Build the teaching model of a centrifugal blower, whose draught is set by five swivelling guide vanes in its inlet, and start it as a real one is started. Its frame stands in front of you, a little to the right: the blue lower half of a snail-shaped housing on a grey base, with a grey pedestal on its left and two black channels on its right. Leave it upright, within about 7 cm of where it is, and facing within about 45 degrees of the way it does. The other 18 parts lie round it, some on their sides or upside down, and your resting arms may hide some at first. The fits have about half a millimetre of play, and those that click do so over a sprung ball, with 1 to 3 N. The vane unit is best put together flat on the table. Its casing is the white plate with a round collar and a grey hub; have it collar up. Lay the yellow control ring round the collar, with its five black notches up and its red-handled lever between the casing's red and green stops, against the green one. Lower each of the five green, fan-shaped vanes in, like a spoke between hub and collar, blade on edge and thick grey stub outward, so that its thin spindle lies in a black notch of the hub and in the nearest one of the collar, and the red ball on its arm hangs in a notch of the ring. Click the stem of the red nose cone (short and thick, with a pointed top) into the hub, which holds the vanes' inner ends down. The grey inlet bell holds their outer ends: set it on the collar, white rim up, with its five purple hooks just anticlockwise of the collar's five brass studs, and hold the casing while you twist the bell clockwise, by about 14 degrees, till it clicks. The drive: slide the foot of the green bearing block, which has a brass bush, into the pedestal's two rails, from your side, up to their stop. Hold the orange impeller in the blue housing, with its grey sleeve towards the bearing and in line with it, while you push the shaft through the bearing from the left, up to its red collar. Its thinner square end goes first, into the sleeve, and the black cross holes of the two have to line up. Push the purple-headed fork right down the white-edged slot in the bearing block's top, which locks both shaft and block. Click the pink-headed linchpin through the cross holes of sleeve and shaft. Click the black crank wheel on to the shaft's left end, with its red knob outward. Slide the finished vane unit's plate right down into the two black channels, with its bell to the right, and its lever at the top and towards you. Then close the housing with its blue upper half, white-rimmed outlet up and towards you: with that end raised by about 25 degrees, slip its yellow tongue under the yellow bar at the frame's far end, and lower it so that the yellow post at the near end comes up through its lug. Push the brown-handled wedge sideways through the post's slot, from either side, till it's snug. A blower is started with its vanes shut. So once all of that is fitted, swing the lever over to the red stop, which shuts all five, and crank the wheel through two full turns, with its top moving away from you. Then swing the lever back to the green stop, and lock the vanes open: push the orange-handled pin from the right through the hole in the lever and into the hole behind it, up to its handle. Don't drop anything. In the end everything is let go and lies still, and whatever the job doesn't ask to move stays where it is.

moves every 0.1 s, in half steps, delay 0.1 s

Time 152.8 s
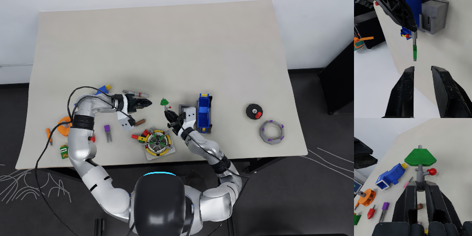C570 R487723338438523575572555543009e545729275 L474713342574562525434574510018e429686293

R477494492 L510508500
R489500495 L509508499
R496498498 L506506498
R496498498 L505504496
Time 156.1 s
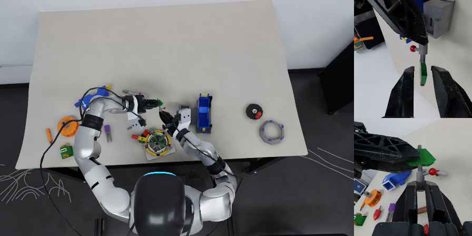C570 R484722337437521575570555545008e542731275 L481719344574562526434575511006e431690295

L502500499500500500493
hold
hold
hold
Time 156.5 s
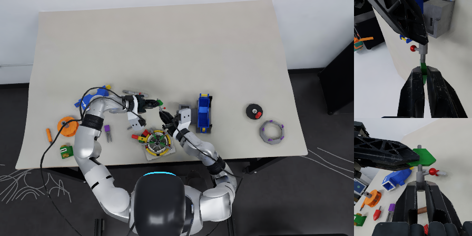C570 R484722337437521575571555545008e542731275 L481719344574562526434574511005e431690295

hold
R500500500500500500514
R500500500500500500513
R500500500500500500510
hold
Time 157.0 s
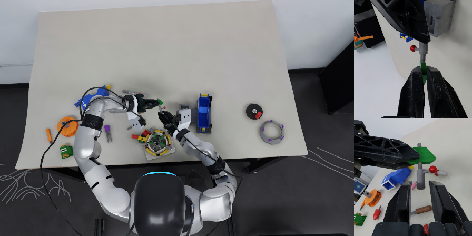C570 R484722337437521575571555545020e542731275 L481719344574561527434575510005e431690295

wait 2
R507496493
R514496482
R525494470
R530494463500498500500
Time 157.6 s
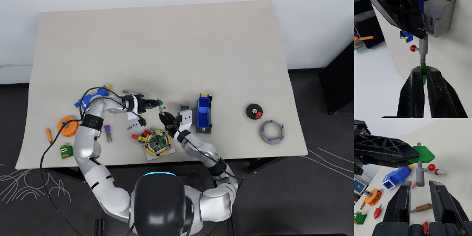C570 R487722334437521574571555544020e546731271 L481719344574562526434575510005e431690295

R526514451506482498500
R522534445509470496500
R517560438516452491500 L497512485494504512496
R513566436522440489500 L495524469489506525496
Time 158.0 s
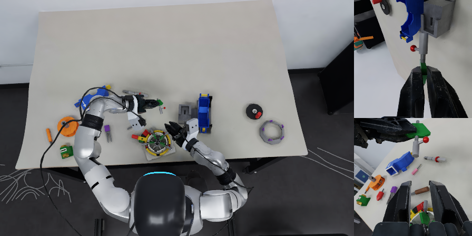C570 R491729323423520560561551561020e553729263 L480720343572565524431572509005e431689295

R512570435522434486500 L495538449484510539496
R511570430522432486500 L494546437480512547496
R510558429522430486500 L494554427476514552496
R513554426521430485500 L493560421472516557496
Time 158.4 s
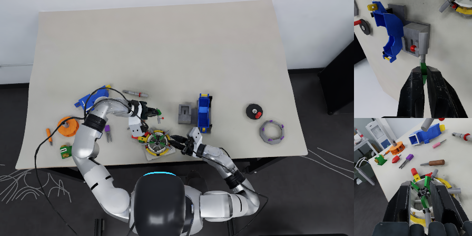C570 R492739312407520531536539585020e559725260 L479726334555583513417554508005e431687295

R514538433520436483500 L490562418472514560496
R514528438518442487500 L489562417471516563496
R512518449515452489500 L486564419473514562496
R512512459513460491500 L487564423473514559496
